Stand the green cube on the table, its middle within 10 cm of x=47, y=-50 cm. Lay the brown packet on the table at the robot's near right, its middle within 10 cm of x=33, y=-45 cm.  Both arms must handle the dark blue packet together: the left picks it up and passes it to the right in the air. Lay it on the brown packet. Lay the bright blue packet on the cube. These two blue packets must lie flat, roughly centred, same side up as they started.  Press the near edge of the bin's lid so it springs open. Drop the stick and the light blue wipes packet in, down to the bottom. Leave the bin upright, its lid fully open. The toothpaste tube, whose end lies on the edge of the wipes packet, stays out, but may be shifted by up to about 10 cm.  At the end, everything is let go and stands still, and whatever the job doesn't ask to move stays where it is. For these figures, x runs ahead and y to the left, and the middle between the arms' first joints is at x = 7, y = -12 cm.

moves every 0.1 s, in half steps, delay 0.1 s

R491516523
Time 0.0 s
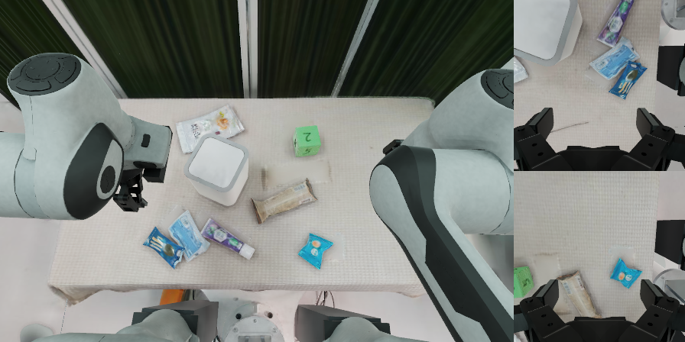C568 R564648297500600499499499400085e563560181 L441647301498600499495499400085e438561183

R482530543500498500500
R469554578500494500500
R462564595500494500500
R458570608500494500500
R457572609500494500500
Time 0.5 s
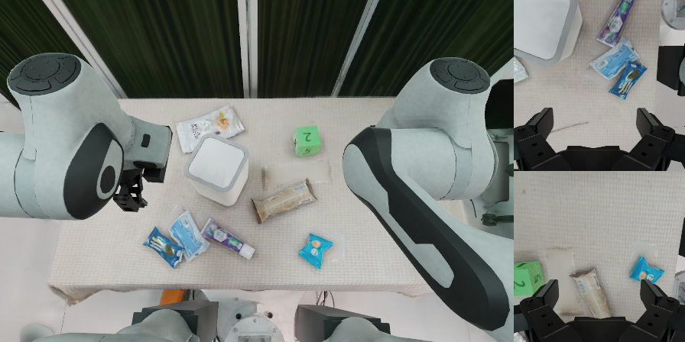C568 R559657310500600500502500400085e563554197 L441647301498600499495499400085e438561183

R456570611500494500500
R457570609500494500500
R459570610500494500500
R459572610500494500500
R462566603501494498500
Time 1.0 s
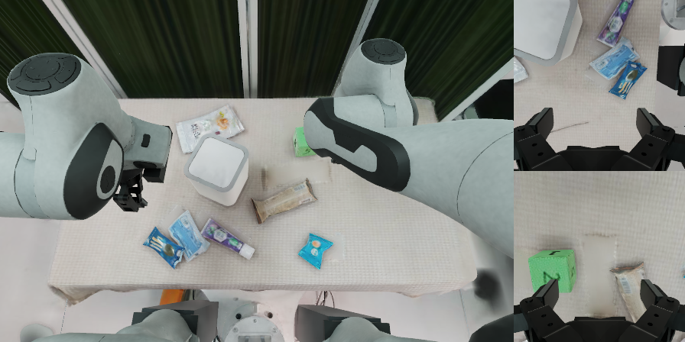C568 R547678340499600500509500400085e561556237 L441647301498600499495499400085e438561183

R463562597501494498500
R473542569
R484530550
R495510521
R498502506
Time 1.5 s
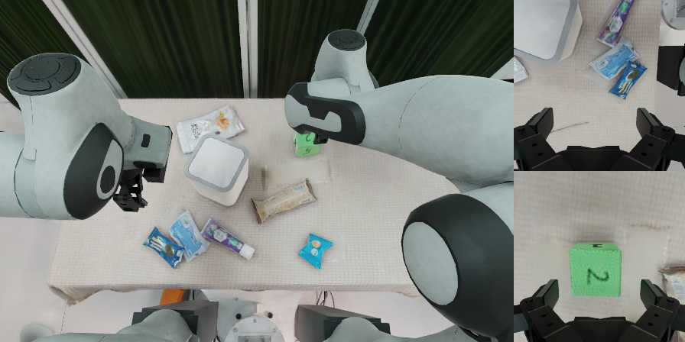C568 R540691359500600500513500401085e559566259 L441647301498600499495499400085e438561183

hold
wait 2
R498524499
R494550501
R494580505500498500500
R495588507
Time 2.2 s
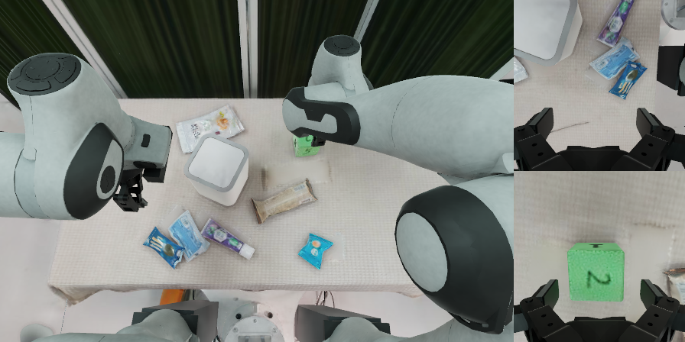C568 R539697358500600499513499401085e558568262 L441647301498600499495499400085e438561183

R500568507
R499548504
R499518504500500500460
R499504504500500500460
R501494506500500500460
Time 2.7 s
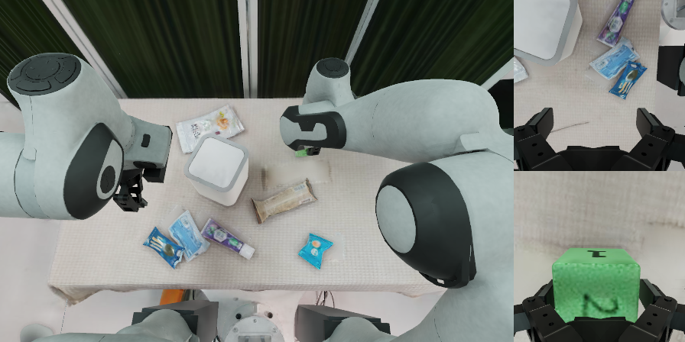C568 R538710359500600499513499401077e557574270 L441647301498600499495499400085e438561183

R500496500500500500460
R500498500500500500460
R500500500500500500460
R500500500500500500460
hold
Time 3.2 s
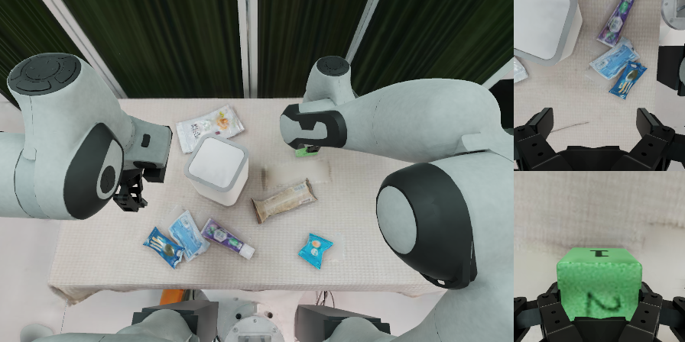C568 R538710359500600499513499401064e557573269 L441647301498600499495499400085e438561183

R500474500
R503450500
R534432483500502500490
R564436465500504500490
R601470447500506500490
R609494443500506503490
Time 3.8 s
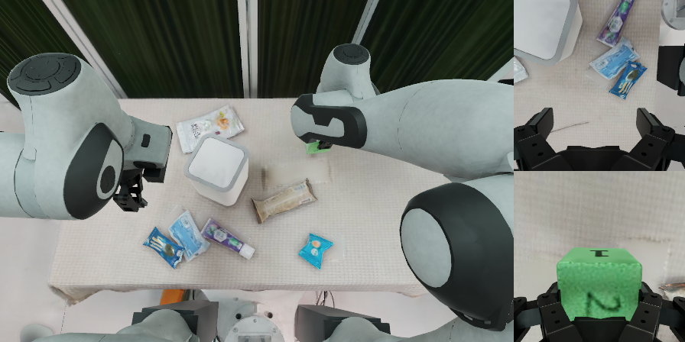C568 R548697355501600499511499401064e560566260 L441647301498600499495499400085e438561183

R609508443500506503490
R611504444502508501490
R610496445502508501490
R608496444502506501490
R611504444500506500490
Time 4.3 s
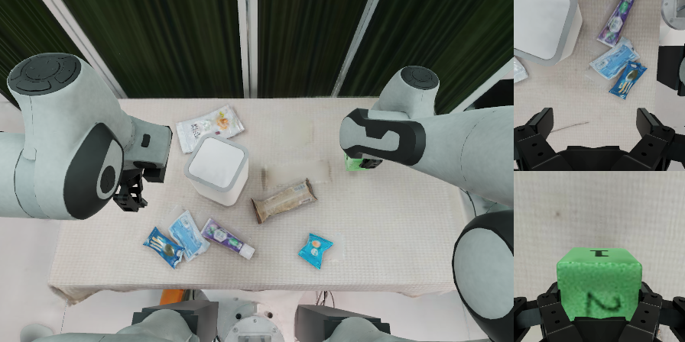C568 R574697341500600499504499400064e567561250 L441647301498600499495499400085e438561183

R610506445500506500490
R575536463
R545564478502502501490
R508572496
R502554504
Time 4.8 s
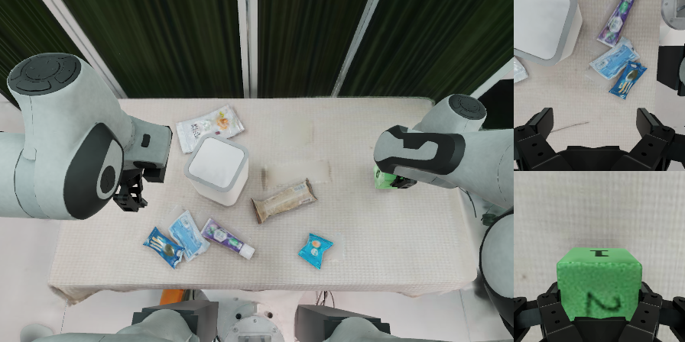C568 R597705329500600499499499400064e573561249 L441647301498600499495499400085e438561183

R501514506503500500521
R499498504502500501521
R499498502500500500521
R499500502500500500515
R499500502500500500506
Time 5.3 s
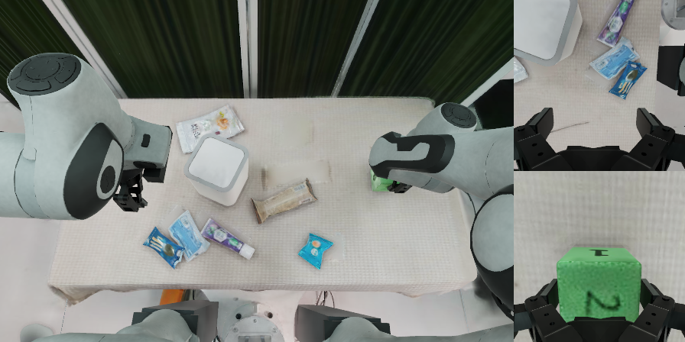C568 R598709329500600500499500400082e574563253 L441647301498600499495499400085e438561183

hold
hold
R499472502
R497442500
R460418491500496500500
R423420480500490500500
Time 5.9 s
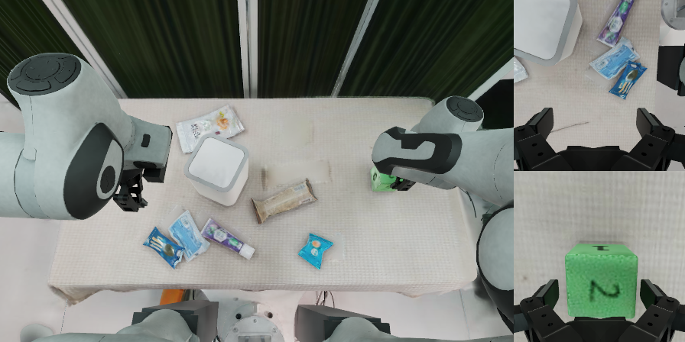C568 R597702330500600500500500400085e572560249 L441647301498600499495499400085e438561183

R379462470500486500500
R367492470500486500500
R366510471500486500500
R368504475500486500500
R369496474500486500500
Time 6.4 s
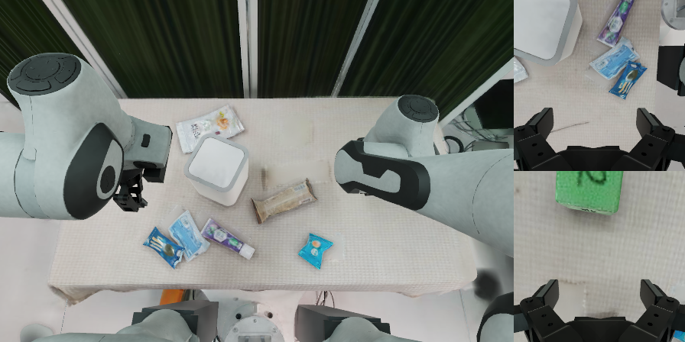C568 R565695323500600500513500401085e564555236 L441647301498600499495499400085e438561183

R368496472500486500500
R366500471500488500500
R365500473500488500500
R380514476500488500500
R393530481500488500500
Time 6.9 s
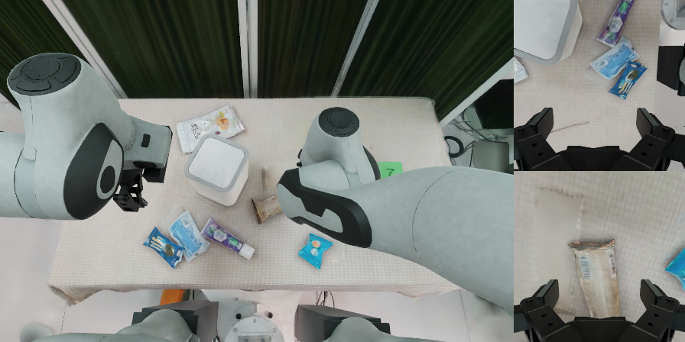C568 R530694315500600500526500403085e557555233 L441647301498600499495499400085e438561183

R441548493500494500500
R476552500
R503530507
R501508506
R498496503
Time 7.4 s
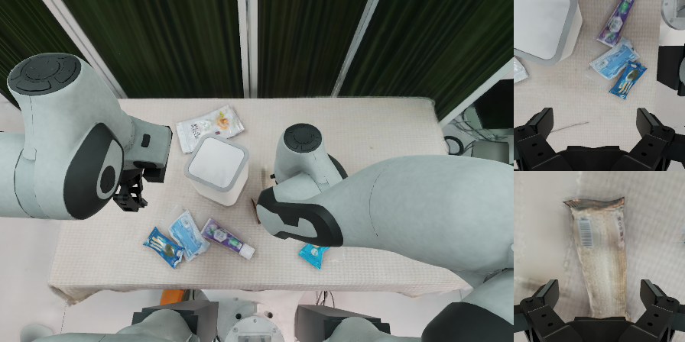C568 R519704313500600500530499404085e554558242 L441647301498600499495499400085e438561183

hold
hold
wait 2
R498528499500494500500
R498556499502488501500
R500578500500488503500
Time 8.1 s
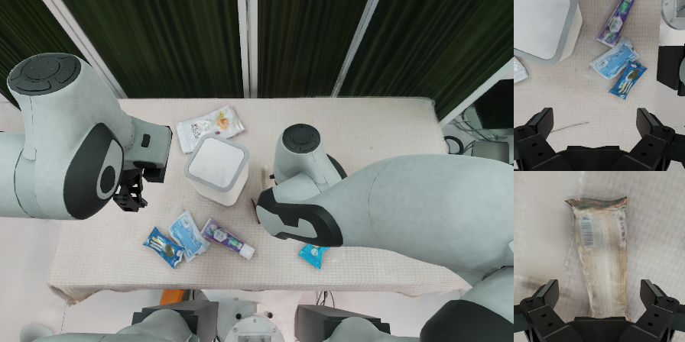C568 R519706313501600500533499405085e554558244 L441647301498600499495499400085e438561183

R503578502502494501500
R502552504
R497532505
R498510503500500500495
R502500504500500500495
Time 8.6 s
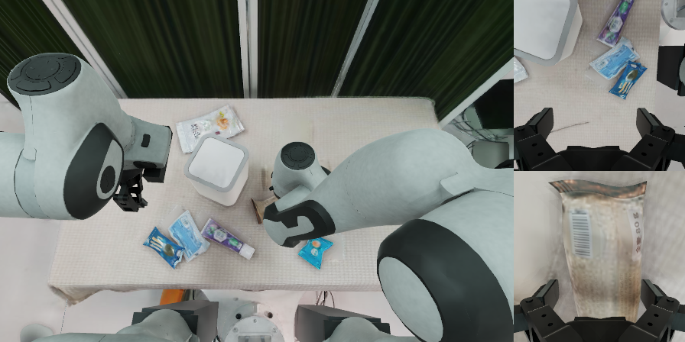C568 R519721312500600500536500407084e551565257 L441647301498600499495499400085e438561183

R500498503500498500491
R502500501500500500495
R502498501500500500483
R502500501500500500487
R503496500499500502489
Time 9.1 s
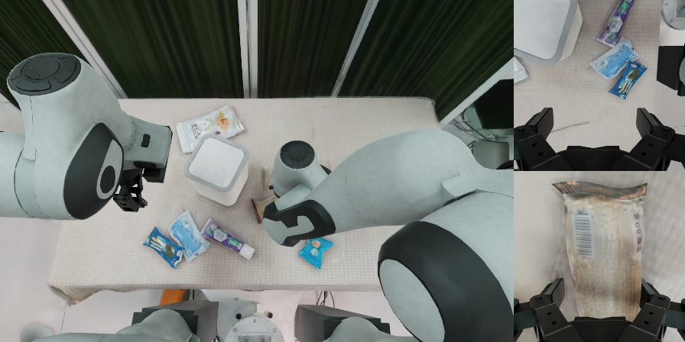C568 R519720313500600500537500407072e551565256 L441647301498600499495499400085e438561183

R503492500499500502492
R502492501500500500492
R500492500500500500492
hold
hold
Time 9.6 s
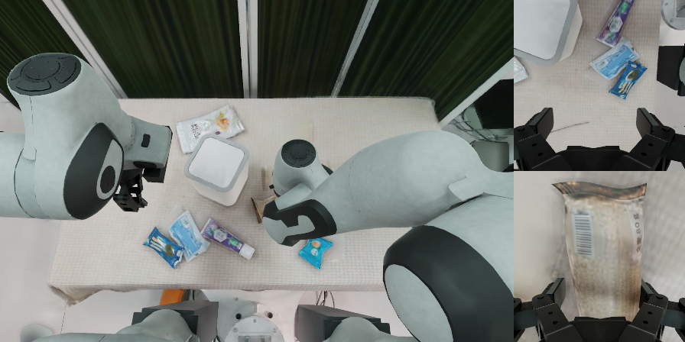C568 R519719312500600500536500407070e552564255 L441647301498600499495499400085e438561183

hold
hold
hold
hold
hold
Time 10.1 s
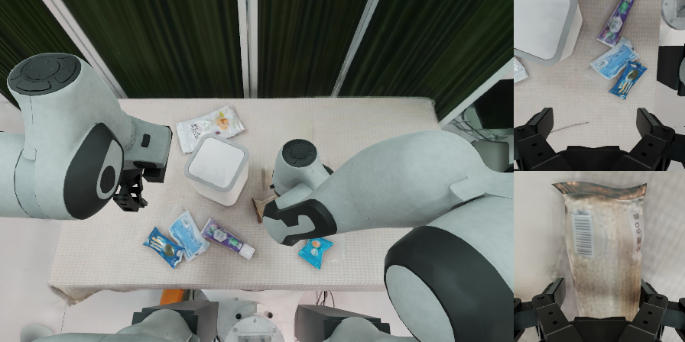C568 R519718313499600500536500407070e552564255 L441647301498600499495499400085e438561183

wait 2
R503472500 L493522493500506493500
R507444497 L489546485499512487500
R552434485501506498490 L480582473497520476500
R596450472498514499490 L476596468498526472500
R631484463500518500490 L471608465496530468495
R634498467500518500490 L468612465493532468495
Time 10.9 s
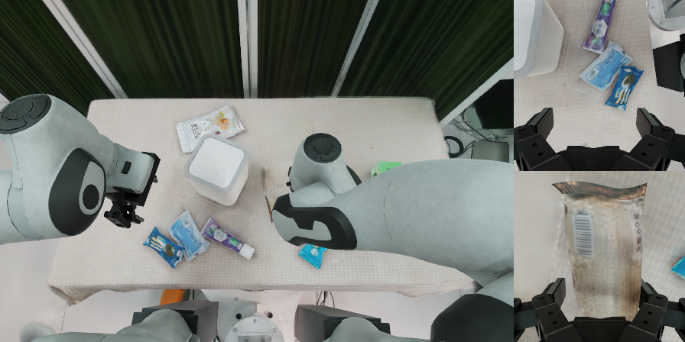C568 R532707309500600499530499404070e557557241 L437663294515599495478499403084e434560186

R629504466502516501490 L472614468490530469494
R631502468502516501490 L469612471490530469500
R635498468502518501490 L472602470488528472500
R634498467500518500490 L474592474489524475500
R631500468500518500490 L482564487493518483500
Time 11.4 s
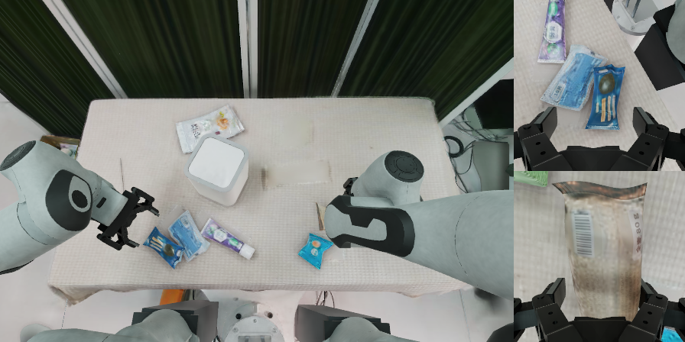C568 R567707300500600500513500401070e564554232 L429692284537590479452499412078e427554211

R632500469501518498490 L489546492494512488500
R609526474501514498490 L497518498497506493500
R582552482501510498490 L499504502
R533566494
R509556504
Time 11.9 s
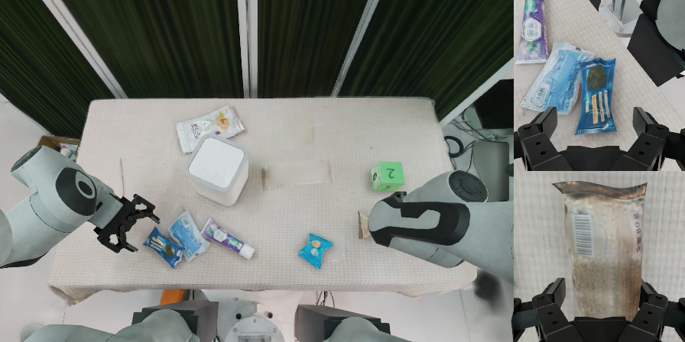C568 R594713292500600500499500400070e572555236 L427700282542586472445500417078e428554229

R497522508502500501515
R499504504502500501515
R505496503500500500515
R502498501500500500506
hold
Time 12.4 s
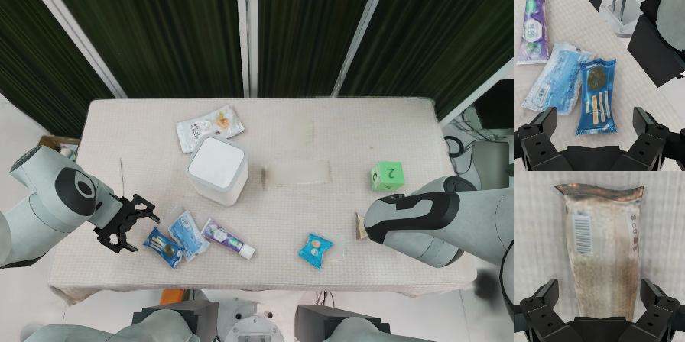C568 R595718293500600500499500400085e574558244 L427700282542586472445500417078e428553228

hold
hold
hold
R500472500 L505528493
R500442500 L508554489
R481398499499502502500 L508580489
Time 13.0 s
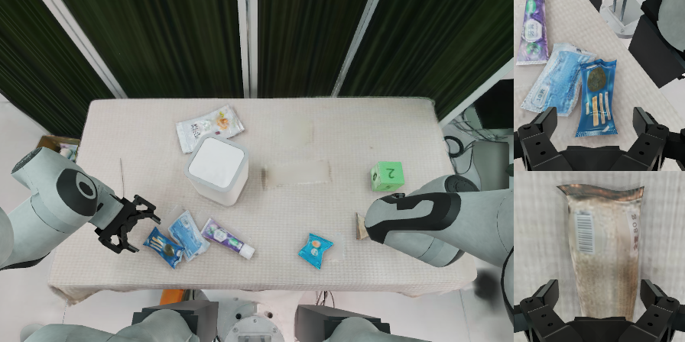C568 R595717293500600500499500400085e574558243 L427700282543586472445500416078e428554229

R462380495498504503500 L505580496
R422390496500510507500 L504556505
R396410495500514510500 L501536506
R375428497500514514500 L498512506502500501482
R376428498500514514500 L499504502502500501482
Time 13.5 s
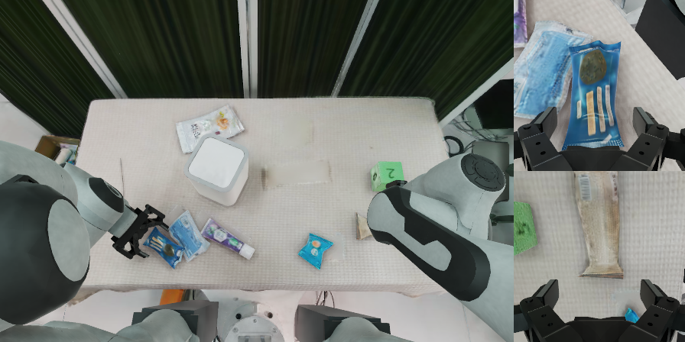C568 R581691293495600501493501400085e562553206 L429717280542586472445499417078e436559251

R379424498501516513500 L498500499500500500467
R378426492501516513500 L500498500500500500476
R377428491501516513495 L500494500500500500485
R380428493501516513495 L500494497500500500493
R389430495502514511495 L500496497500500500493
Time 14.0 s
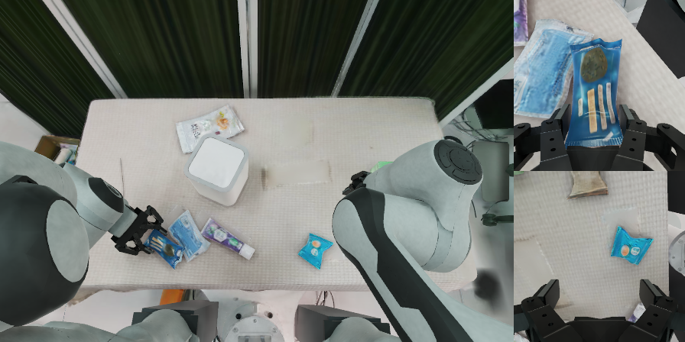C568 R546670292482598504478500403082e561560181 L428716281542587472445500416049e436559251

R393434495502514511500 L498498499500500500493
R422452496501510508500
R445468498501506506500
R478488499
R491496499
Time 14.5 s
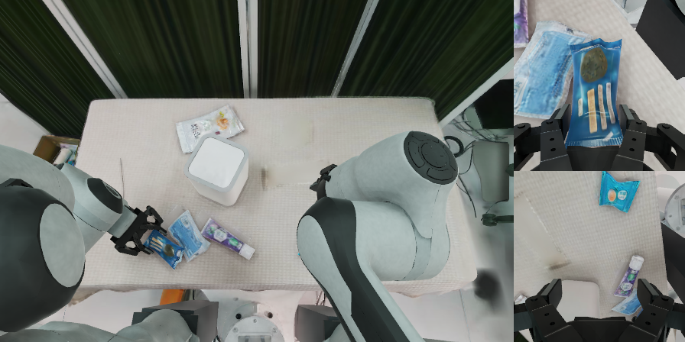C568 R526657291475597508469500405078e564564173 L428716280542587473445500416049e435558250

hold
hold
hold
L500474500500500500460
L500448503
L501404508501494498490
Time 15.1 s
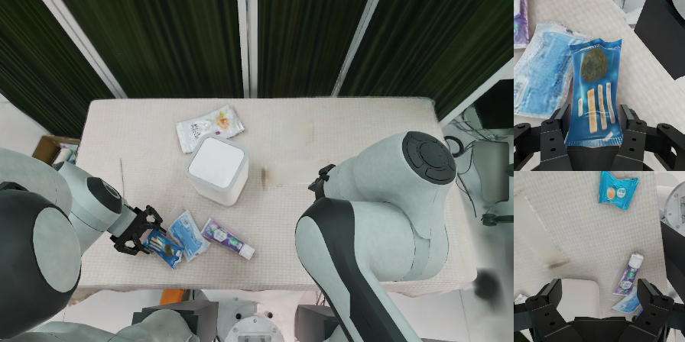C568 R525657291475597508469500405078e564564173 L428715280541587472445499417049e435558249

L500386507500490500490
L503374510500488500490
L509374511500488500490
L542386517499488502490
L567398523499490502490
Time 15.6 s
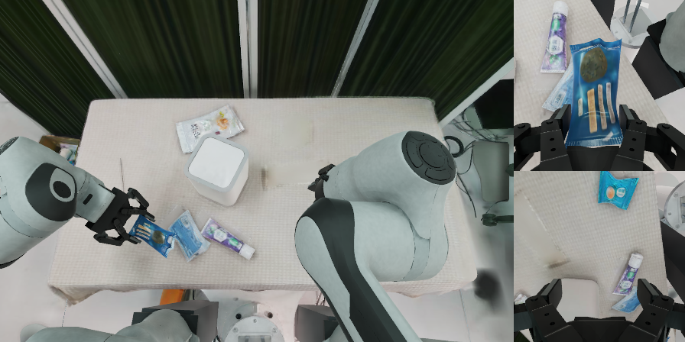C568 R525657291475597508469500405078e564564173 L430683284544587478454501411049e425554208

L604434522498492499490
L621462522500490497490
L633492520500492500490
L635500520500494500490
L634502519501494498490
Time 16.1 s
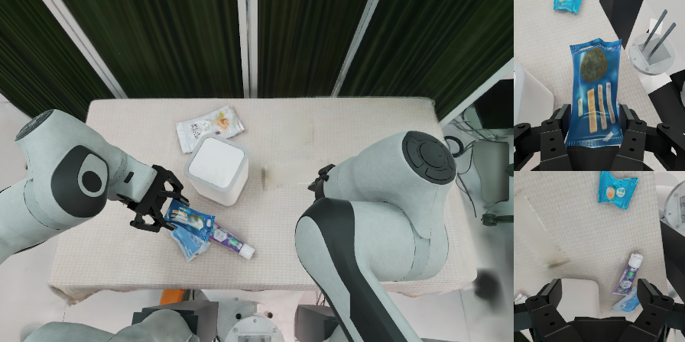C568 R525657291475597508469500405078e564564173 L454670289545587480460500408049e424557197

L630502521501494498490
L631502522500492500490
L631502522498492499490
L621502522
L609502519501496498490
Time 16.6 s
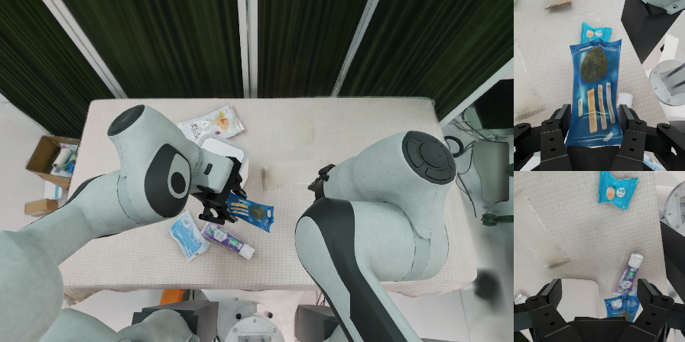C568 R525657291475597508469500405078e564564173 L488670294546587483466499406049e427554208

L580500515
L557500509501496498490
L524502505
L509500501
hold
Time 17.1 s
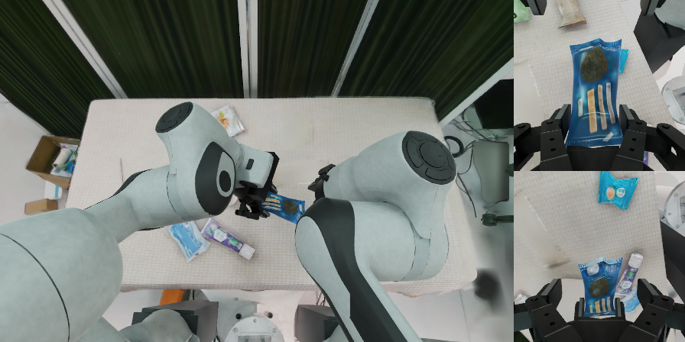C568 R525657291475597508469500405078e564563174 L506670297547587484468500405049e434552217

hold
R481514506
R460528511
R450554516
R455566515
R475560511
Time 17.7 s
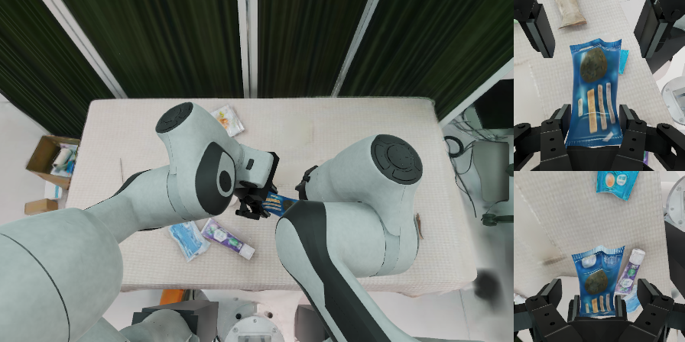C568 R518664293475597507469499405078e563560181 L506670297547587484468500405049e434552217

R484548506
R495522504502500501466
R499506502500500500466
R499496502500500500460
R500496500500500500460
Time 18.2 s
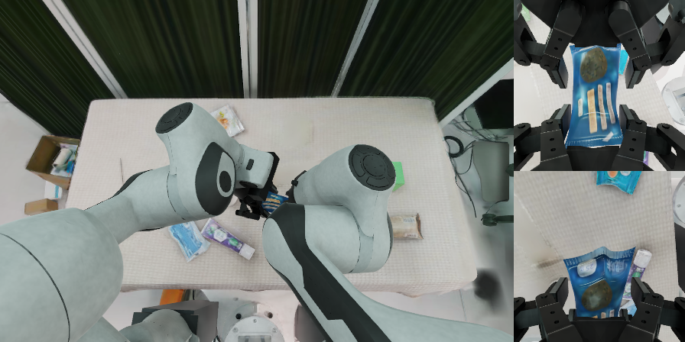C568 R515672294475597508469500405061e562556189 L506671297547587484468500405049e434552217

R501500498501500498460
R501502498501500498460
R501502498500500500460
R500502500500500500460
hold
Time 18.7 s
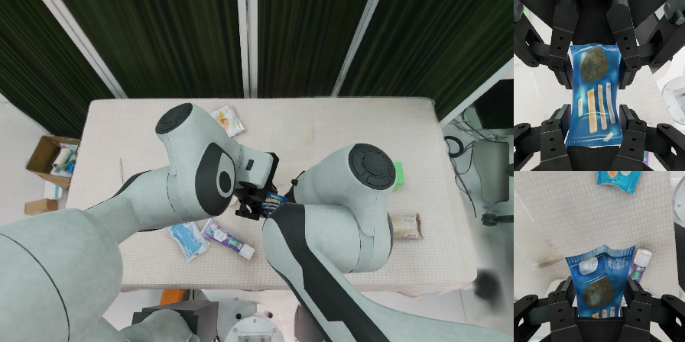C568 R515671294476597508469500405049e562556189 L506671297547587484468500405049e434552217

L500500500499500502529
L500498500499500502529
L487474505500500500529
L470450511500500500522
R530504499500496500490 L430432526504502512496
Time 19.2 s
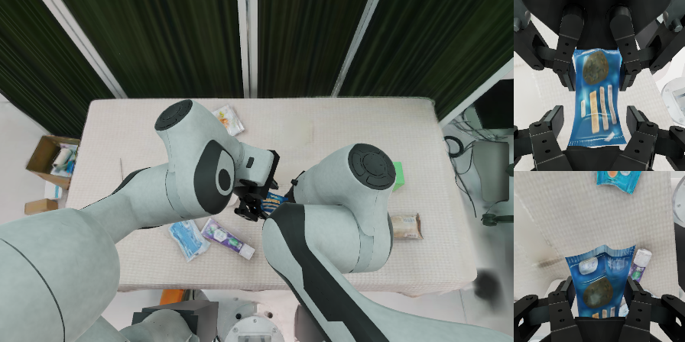C568 R515671294476597508469500405049e562556189 L506667298548586485469500405069e433553215

R559506503500494500490 L405436538507506525488
R605508501500490500490 L385464558513508544460
R625508500500486500490 L379490567518512554463
R639508498500486500490 L385518566520512555460
R643510499500486500490 L397526559517510549460
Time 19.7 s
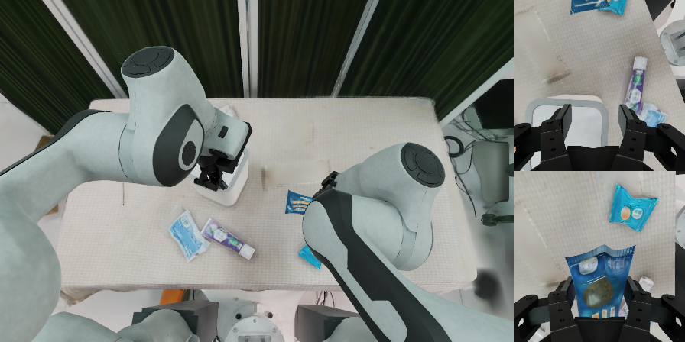C568 R537674294475597506477500403049e563557187 L480656311518598493462501408044e432553209

R642510493500484500490 L436542535512504528460
R642512490499484502490 L472550515506502512469
R642512493499484502490 L496536499500502503479
R642512497500484500490 L496514499500502503488
R634530497500486500490e518480579 L498496503
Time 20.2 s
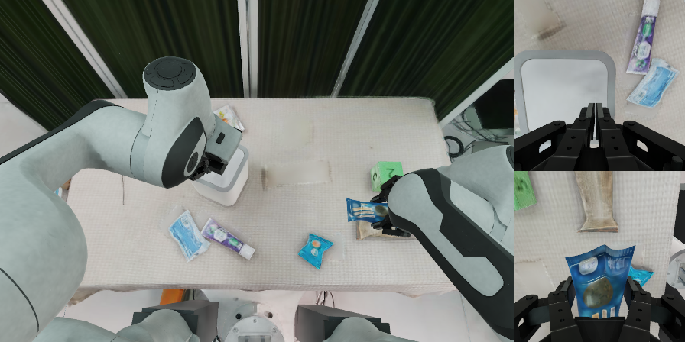C568 R574677292474597503490500400049e563556193 L469665317500600500459500409002e436553214

R626550496498486499490 L496500499
R592586499498490499490 L494504498
R558606504500494500490 L496504499
R519592504 L496504499
R507564505
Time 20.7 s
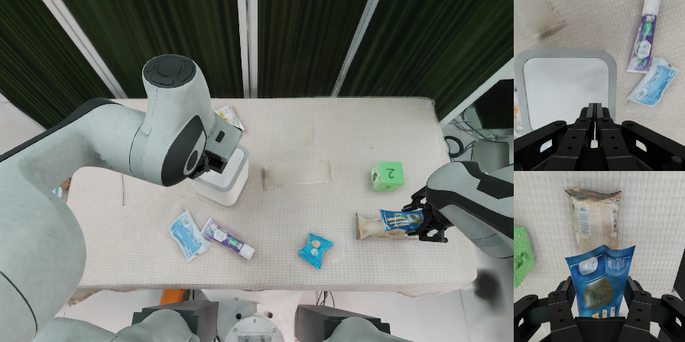C568 R598696291474597500499499400049e571553216 L468664318500600500459500409001e436553214

R500520507
R499502504
hold
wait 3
R501522498
R501546498
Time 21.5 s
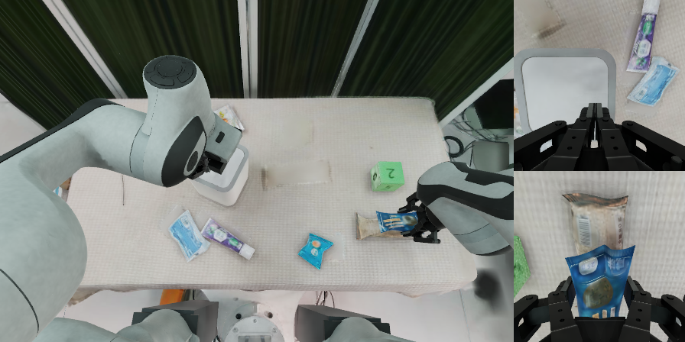C568 R598701292474597501499500400049e573554226 L468665317500600500458500409001e436553214

R503558500
R502550504
R500518507500502500529
R500504503500502500529
R500500500500500500529
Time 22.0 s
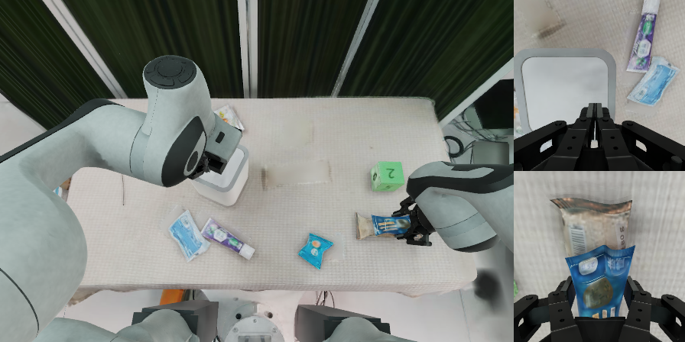C568 R598711292474597500499500400053e574556237 L468665317500600500458500409001e436553214

R500500500500500500521
R500500500500500500513
hold
hold
hold
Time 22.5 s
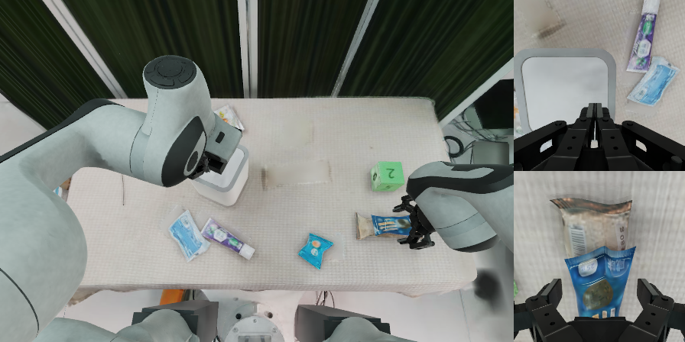C568 R598711292474597500499500400078e574556236 L468665317500600500458500409001e436553214

R500476500
R500452500
R468428490500484503500
R439426479499468504500
R400458471497454508500
R386488471497446508500
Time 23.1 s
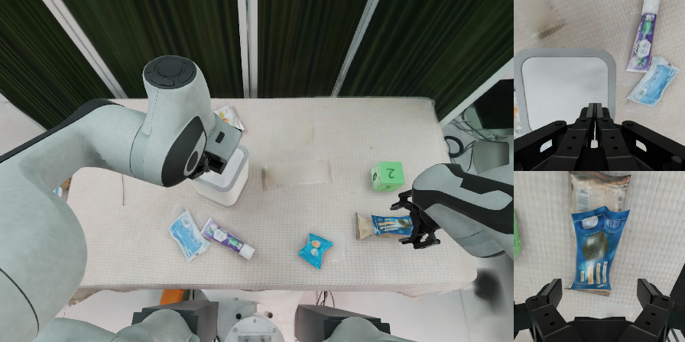C568 R590697289472596496515500401078e571553220 L468665317500600500458500409001e436553214

R378508468496442509500
R382504470496442509500
R380496472495442511505
R380498472494442508505
R391502474495448507505
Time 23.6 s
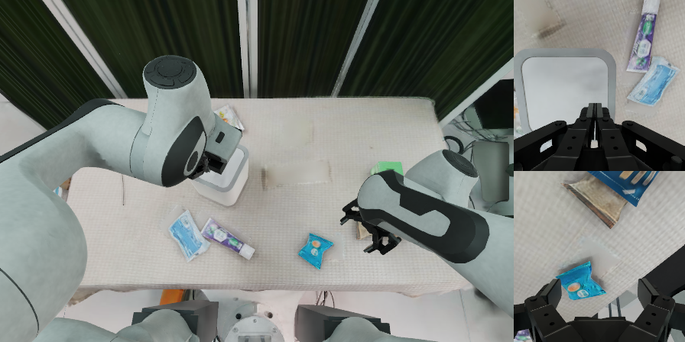C568 R559697281472593475565500424081e567552215 L468665317500600500458500409001e436553214

R401504477494452505500
R440518487495470504500
R468530497496486502500
R494524501
R497508500
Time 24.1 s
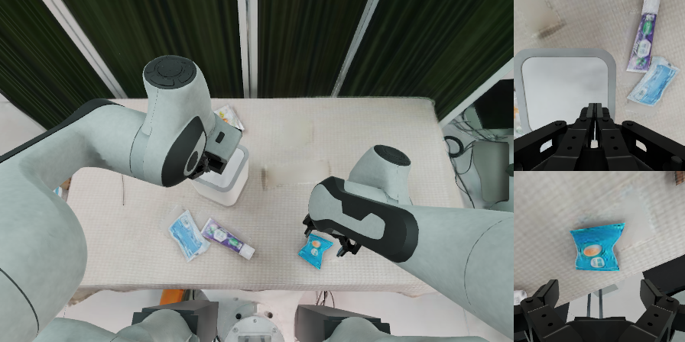C568 R541700276478591464585499447084e564553221 L468665317500600500458500409001e436553214

R498496503
hold
hold
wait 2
R498530499
R497556500
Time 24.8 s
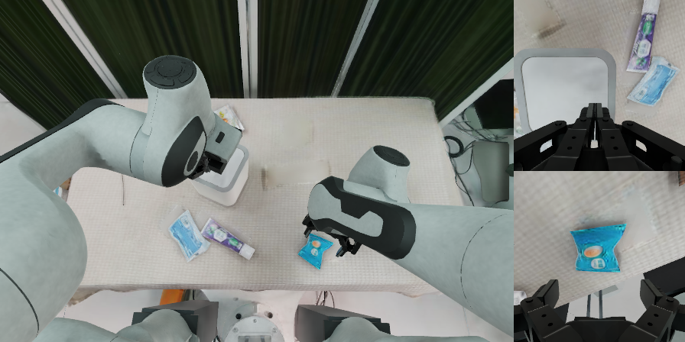C568 R541701276478591464585500447084e563553224 L468665317500600500458500409001e436553214

R497580500
R498580503
R497554505
R498536503
R495510504502500501487
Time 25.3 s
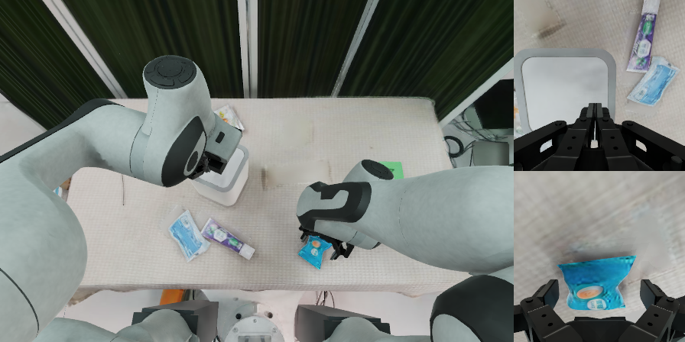C568 R541717276478591464585499447084e557557242 L468665317500600500458500409001e436553214

R496502502502500501487
R499498502500500500466
R499498502500500500476
R499494502500500500477
R501494498500498500486
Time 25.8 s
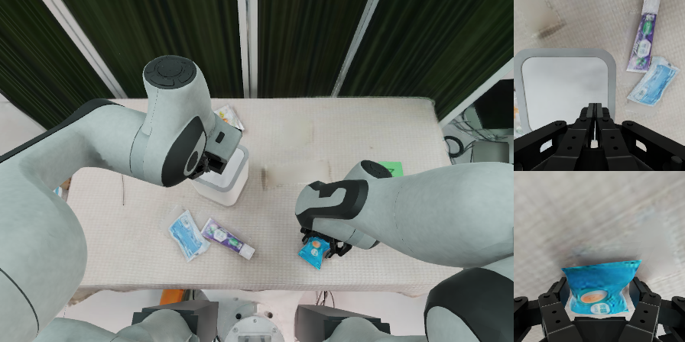C568 R541718276478591464584500446062e557558244 L468665317500600500458500409001e436553214

R501494498500498500487
R501496498500500500487
hold
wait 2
R500468500
R500440500
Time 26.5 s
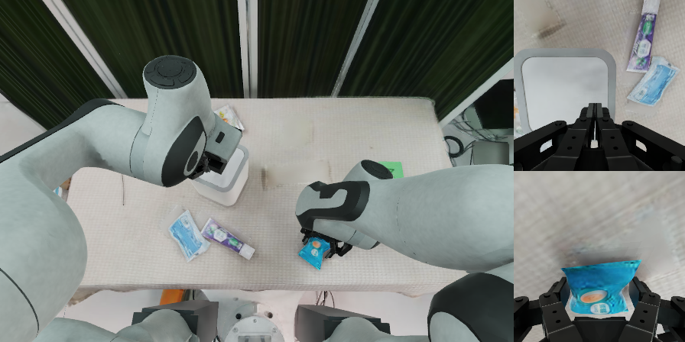C568 R541717276478591464585500447061e558557240 L468665317500600500458500409001e436553214

R504392505
R510372507
R536386543
R556410574
R577462606
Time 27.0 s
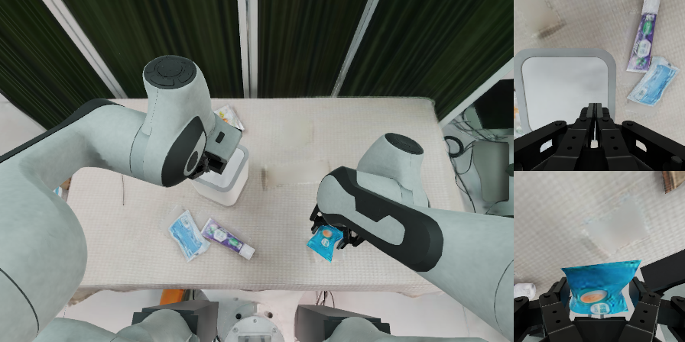C568 R545690282477591466584501446061e566553217 L468665317500600500458500409001e436553214

R581490614
R582506617
R580502615
R580496615
R580498615
